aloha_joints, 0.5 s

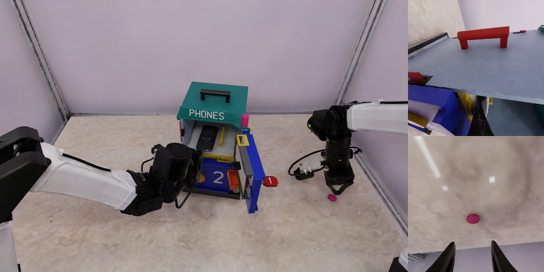R joints 12 105 73 -63 14 -67, 308 -377 63, -5 -25 -97, 98 -18 0, 45. L joints -58 107 56 33 -33 -97, 348 22 159, 89 -38 -27, 22 -15 96, 0. Camera -174 19 664, 76 -2 -65, -2 -100 0
[-1.004, 1.872, 0.986, 0.574, -0.583, -1.697, 0.00, 0.208, 1.826, 1.271, -1.103, 0.243, -1.169, 0.48]

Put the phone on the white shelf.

[-0.965, 1.935, 1.066, 0.594, -0.536, -1.664, 0.00, 0.208, 1.826, 1.271, -1.103, 0.243, -1.169, 0.48]
